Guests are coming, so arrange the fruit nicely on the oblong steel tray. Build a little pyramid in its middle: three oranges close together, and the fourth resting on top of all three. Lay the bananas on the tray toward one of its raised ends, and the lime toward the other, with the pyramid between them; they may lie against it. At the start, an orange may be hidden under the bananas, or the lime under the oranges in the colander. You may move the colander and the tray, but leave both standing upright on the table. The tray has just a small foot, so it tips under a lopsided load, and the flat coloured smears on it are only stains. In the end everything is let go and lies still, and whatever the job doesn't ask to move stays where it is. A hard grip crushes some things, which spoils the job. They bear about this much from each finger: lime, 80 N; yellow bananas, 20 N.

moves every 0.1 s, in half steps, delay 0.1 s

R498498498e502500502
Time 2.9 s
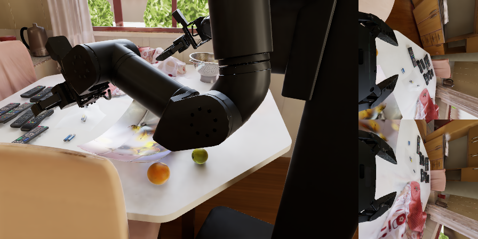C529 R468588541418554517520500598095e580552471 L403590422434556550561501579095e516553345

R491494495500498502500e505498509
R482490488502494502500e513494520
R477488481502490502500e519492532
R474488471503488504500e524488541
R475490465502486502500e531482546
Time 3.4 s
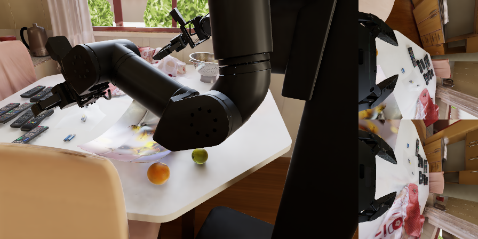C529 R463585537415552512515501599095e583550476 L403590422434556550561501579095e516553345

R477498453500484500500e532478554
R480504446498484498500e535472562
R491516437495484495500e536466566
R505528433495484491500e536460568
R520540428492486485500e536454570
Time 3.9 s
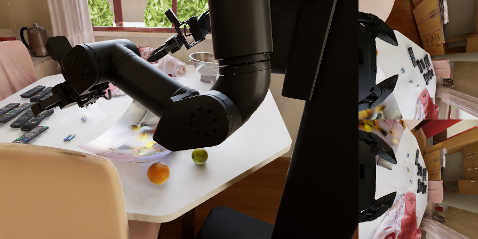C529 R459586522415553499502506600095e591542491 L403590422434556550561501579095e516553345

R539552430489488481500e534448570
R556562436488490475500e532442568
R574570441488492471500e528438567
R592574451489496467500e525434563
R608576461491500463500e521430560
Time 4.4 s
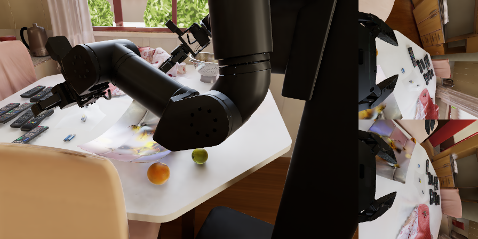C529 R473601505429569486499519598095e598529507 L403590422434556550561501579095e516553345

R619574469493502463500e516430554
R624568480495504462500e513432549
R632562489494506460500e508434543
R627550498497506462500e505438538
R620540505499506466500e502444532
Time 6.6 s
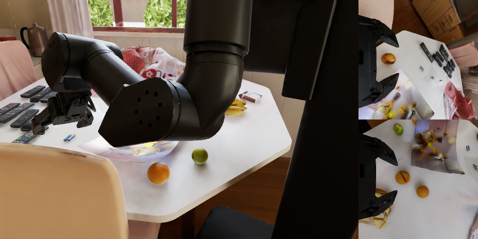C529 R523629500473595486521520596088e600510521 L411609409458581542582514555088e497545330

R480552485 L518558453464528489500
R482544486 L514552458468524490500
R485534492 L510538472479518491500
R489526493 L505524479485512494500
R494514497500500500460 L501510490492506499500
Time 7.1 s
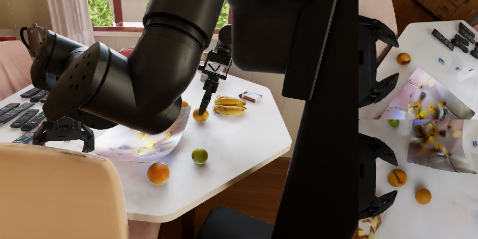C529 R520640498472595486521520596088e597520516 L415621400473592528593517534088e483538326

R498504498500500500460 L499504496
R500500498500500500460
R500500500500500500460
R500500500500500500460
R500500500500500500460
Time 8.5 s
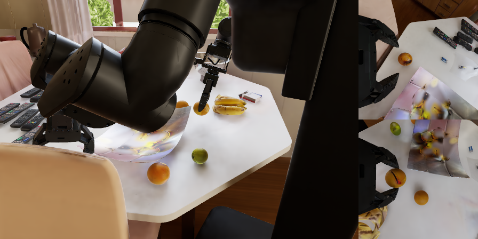C529 R519625496473595483517522596070e596516519 L415622399473593527593518533088e482538326

R455398480504476501490
R414434451503474504490
R384468440501472504490
R367488418497474505490
R362494423499476506490
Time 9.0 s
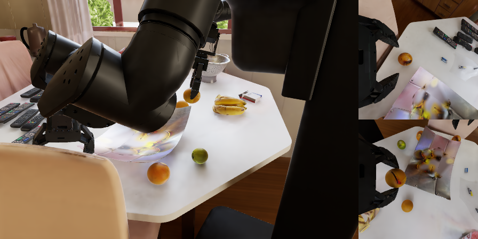C529 R503614484480596479494520598070e582521519 L415622399473593527593518533088e482538326

R366498420499478506490
R372500421499478504490
R378510420499474504490e357504474
R380520422499472504490e355484474
R408546446502474502490
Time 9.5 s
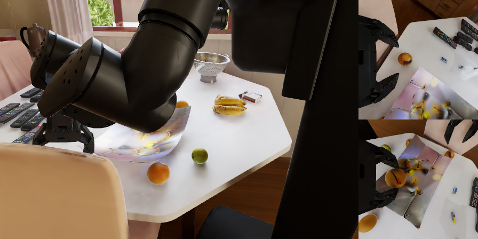C529 R474618465483595474473521594070e551532510 L415622399473593527593518533088e482538326

R428564460502476502490
R464560477502484500490
R487546492500490500490
R496522501
R500506502
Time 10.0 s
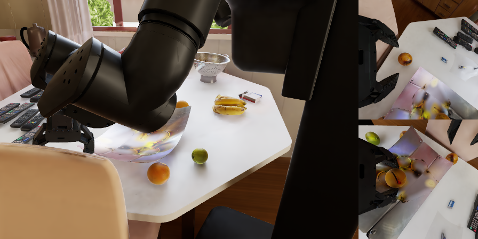C529 R464631459486595472461521590070e535530504 L415622399473593527593518533088e482538326

hold
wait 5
R498518502
R497536506
R499538506
R500530502
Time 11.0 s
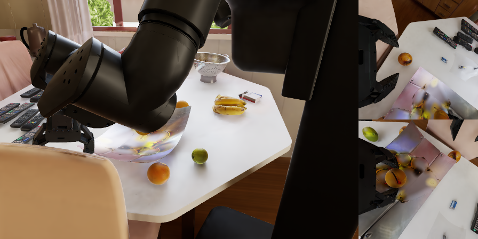C529 R463636460485595472461521590070e534530503 L415622399473593527593518533088e482538326

R502516500
R504506499
hold
hold
hold
R500502502502500500514
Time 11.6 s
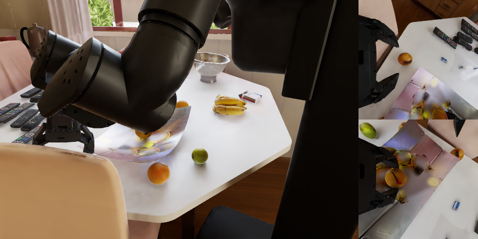C529 R463637460486595472461521590070e534531502 L415622399473593527593518533088e482538326

R500502502502500500514
R500500500500500500512
R500500502500500500506
hold
hold
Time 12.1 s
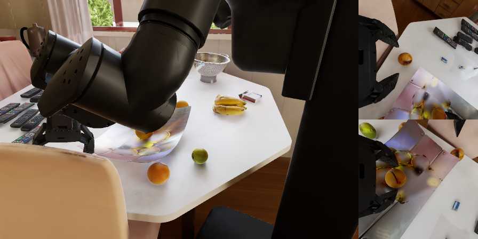C529 R463637460486595472461521590082e534531503 L415622399473593527593518533088e482538326

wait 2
R505480507
R508460513
R514434530503504504500
R520416542505506505500
R545444574507508507500
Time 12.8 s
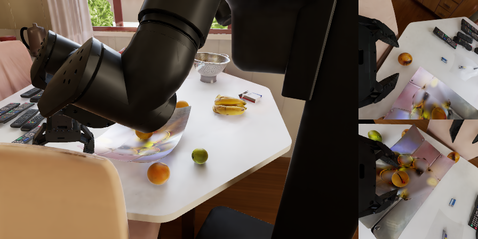C529 R467625464484595474462519591082e541528509 L415622399473593527593518533088e482538326

R564478598509510509500
R585502613509512505500
R582504610509510505500
R580506612509510507500 L490518503
R582506610509510507500 L483536506
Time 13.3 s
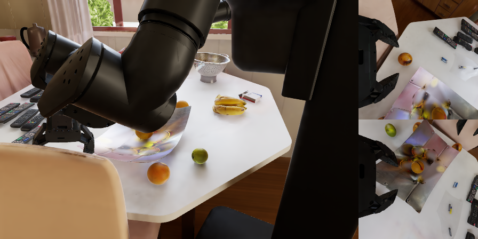C529 R482622490474595482469509595082e563520522 L414623399473592527593518533088e482538327

R589506613509510505500 L484554512
R586504609508510503500 L484562516
R579506602508510503500 L486558516
R571504591506508503500 L488548514
R556504567504506501500 L491536511
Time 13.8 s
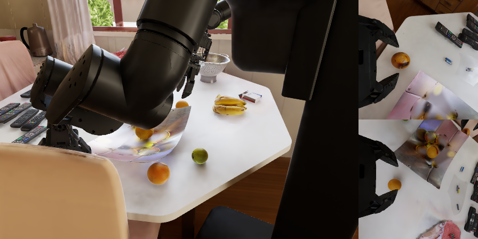C529 R500622515467594490476502597082e582508528 L409636402473592527593518533088e480541333

R541506549504506501500 L493528509
R521504521 L497516506500500498460
R515504508 L501504504500500500460
R504502499 L501500504500500500460
L503500504500500500460
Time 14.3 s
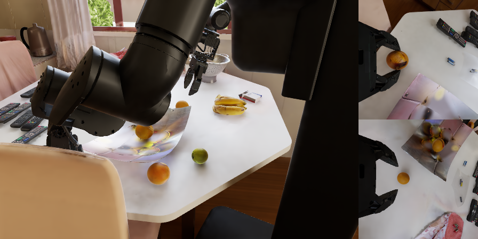C529 R505623521466594493479500598082e587503529 L408640403473593526593518533066e479542337

L504500501502500500460
L504500501502500500460
L502500502500500498460
hold
hold
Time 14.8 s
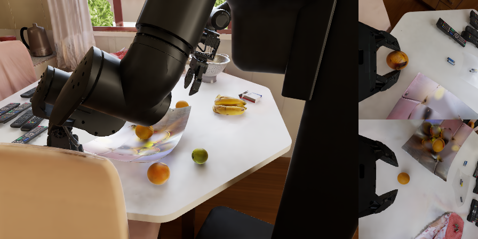C529 R505623521466594493479500598082e587503529 L409640404473593526593517533066e479542337

hold
hold
L505480505
L510460511
L513426522502510502490
L518404526502518502490
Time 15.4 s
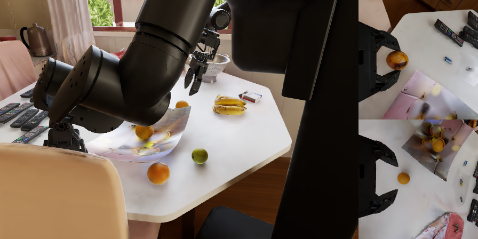C529 R505623521466594493479500598082e587503529 L411632406475593527594516531066e478540335

L530400540500524502490
L542404555500528502490
L560440580500534502490
L569476591501536504490
L584504597500536500490
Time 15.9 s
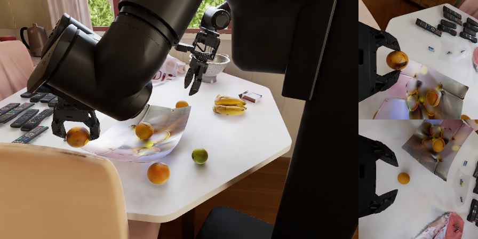C529 R505623521466594493479500598082e587503529 L424615421482593533598517506066e473536334

L585514599500532500490
L583520599500532500490
L582524595500534500490
L570530583500530502490
L561536572500526502490
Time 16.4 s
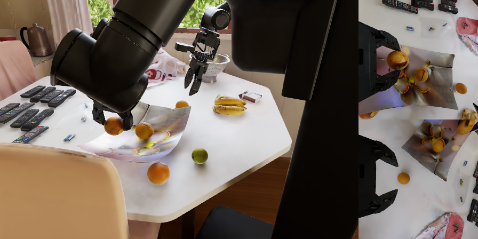C529 R505623521466594493479500598082e587503529 L445621445492592537596517478066e470539346

L536538543500518500490
L517536522500512500490
L499522504
L498506502
L496498503
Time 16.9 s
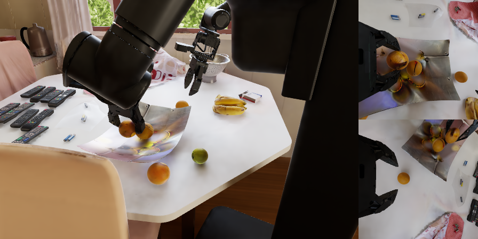C529 R505623521466594493479500598082e587503529 L451628451496593538593517469066e471541352

L496498503
L496498501
L496498501
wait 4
L498516502
L495532507
L496540503
L502542500
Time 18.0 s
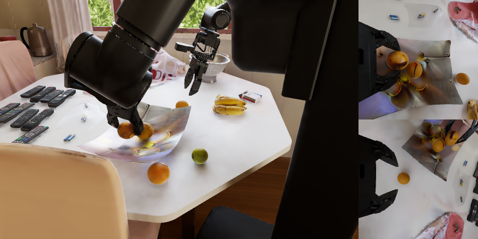C529 R505623521466594493479500598082e587503529 L449632453495592538593518469066e471541354

L503536495
L505528495
L506516497
L506508499
L504504499
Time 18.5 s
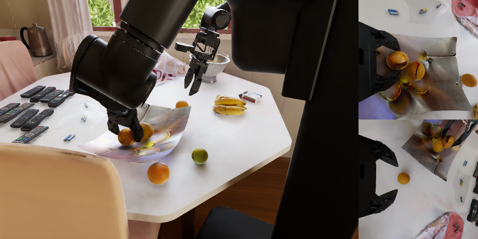C529 R505623521466594493479500598082e587503529 L449637452495592538593518469066e473542355

L504502499
L504502499
L504502499
L504502499
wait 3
L502502498500500500514
L502502498500500500514
L500500498500500500512
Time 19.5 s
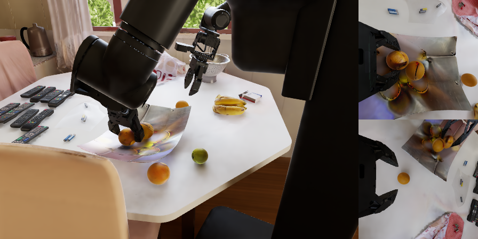C529 R505623521466594493479500598082e587503529 L450638452495592538593518469072e473543355

L498500500500500500506
hold
hold
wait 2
L501478492
L502456484
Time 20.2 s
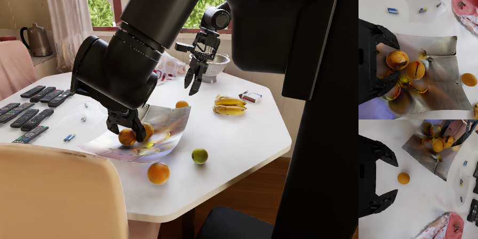C529 R505623521466594493479500598082e587503529 L450636452496593538593517469078e474543353

L516448457501490496510
L531452435503482494510
L554468412504466485508
L567480400507454479500
L575488388507454479500
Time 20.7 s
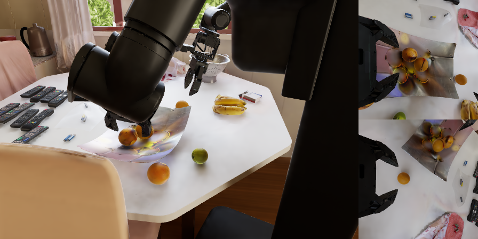C529 R505623521466594493479500598082e587503529 L458625435495591540599510491088e483542336

L576490380505456481500
L578490380505458481500
L578490378503458481500
L573490387503460481500
L568490397504464483500
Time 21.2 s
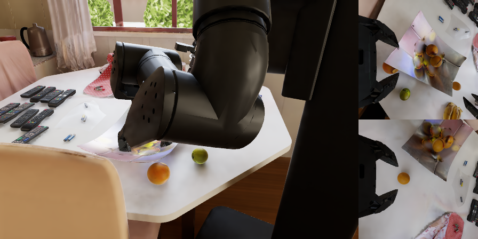C529 R505623521466594493479500598082e587503529 L475622407493590543596494528088e511538315

L549494420500474488500
L536498442499482492500
L516498473501490496500
L509500489
hold
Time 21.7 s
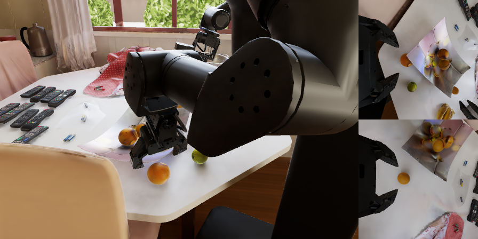C529 R505623521466594493479500598082e587503529 L482621396493590543590488541088e528530307

hold
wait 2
L500518512502490500500
L498534527504482499500
L497552535504484497500
L491562538502490500500
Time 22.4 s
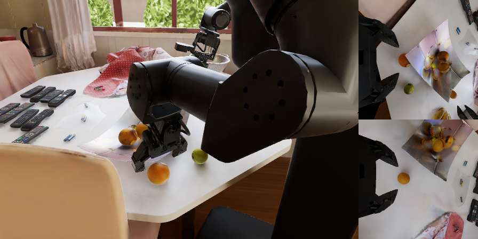C529 R505623521466594493479500598082e587503529 L482627400489589544586486549088e530533311

L491558534
L494550529
L491538521
L492528517
L495514511500502500460
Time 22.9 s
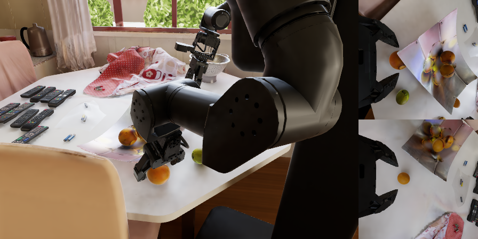C529 R505623521466594493479500598082e587503529 L480639406488589544585486551088e530539319

L497504505500502500460
L498500502500500500460
L498500500500500500460
L498500500500500500460
L498500500500500500460
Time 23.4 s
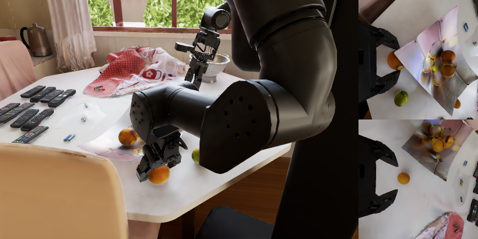C529 R505623521466594493479500598082e587503529 L480639406489589544585486550071e529540319

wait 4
L513498494
L527496488
L544492484
L554488484
L554468509
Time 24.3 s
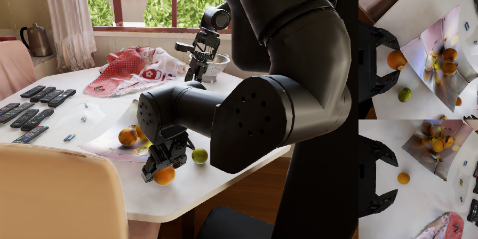C529 R505623521466594493479500598082e587503529 L487638404488589544585486551071e533538319

L551450533500498500490
L532428572
L521418592502498500490
L467436612504496501490
L429462615506496501490
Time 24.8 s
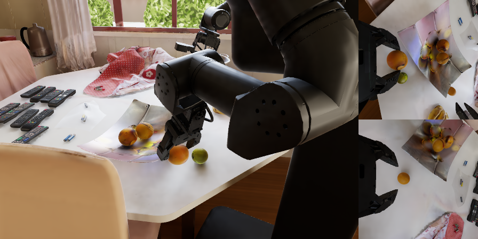C529 R505623521466594493479500598082e587503529 L493624419489590542584486552071e535542328

L400482609
L397492603
L404504590502498502490
L412514581
L439520555500498502490e433510544
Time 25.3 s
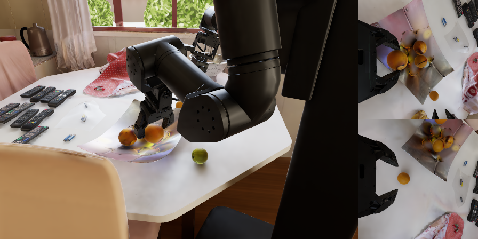C529 R505623521466594493479500598082e587503529 L471625442488589543583485554071e521553350

L459518536e446504520
L477512511
L490502503
hold
hold
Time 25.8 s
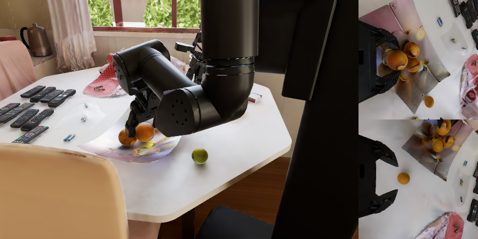C529 R505623521466594493479500598082e587503529 L466627446486589543583486554071e513555355

hold
L500516502
L500534502
L504542497
L502540498
L502532498e478498487
L500524498e474498486
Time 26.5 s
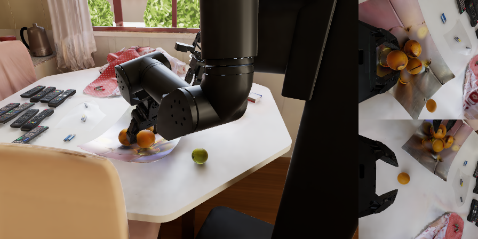C529 R505623521466594493479500598082e587503529 L466635447487589544583485555071e512554354

L495512495
L498504498
L499504496
L499504496
L499504496
L499504496
L499504496
L499504496
L499504496498498500514
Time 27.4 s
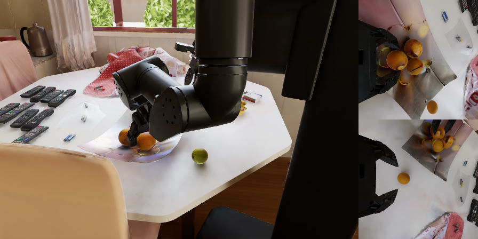C529 R505623521466594493479500598082e587503529 L466636447486589544583486554072e509554352

L499502496498498500514
L499502496500500500512
L500502498500500500507
hold
hold
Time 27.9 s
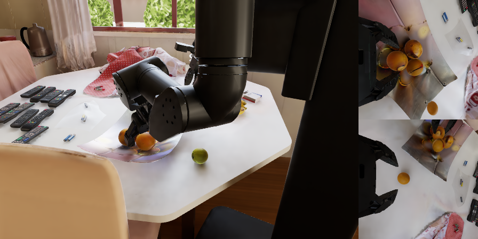C529 R505623521466594493479500598082e587503529 L465637447486589543583487555084e509554352

hold
hold
L508480497
L513460494
L534448485502508500500
L553450474502518500500e495490448
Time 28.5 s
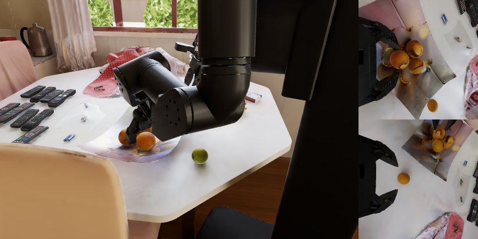C529 R505623521466594493479500598082e587503529 L469630445487589544584486553084e508553349

L564470467498538500500e452482432
L564486465496552503500
R494518499 L567490460499558504490
R488536498 L579488457498558502490
R483554494 L588490449496558503492
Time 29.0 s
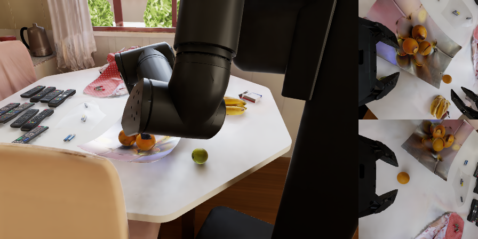C529 R504626521466594493479499598082e585506528 L488626435506590544598486514079e496547335

R479562493 L592488451498558502500
R481556491 L586490452498552502500
R482544490 L579490457498548502500
R487532496 L558492470500536502500
R489526495 L538494481500524502500
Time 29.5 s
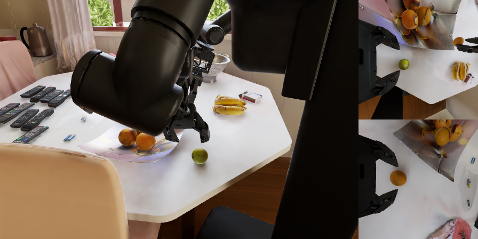C529 R500639520466594493479500598082e580515525 L509624424523591536595488471075e483540328

R494514499500500500460 L517498490500512500500
R496506499500500500460 L504498497
R496500503500500500460 L496500501
R498500500500500500460
R498500500500500500460
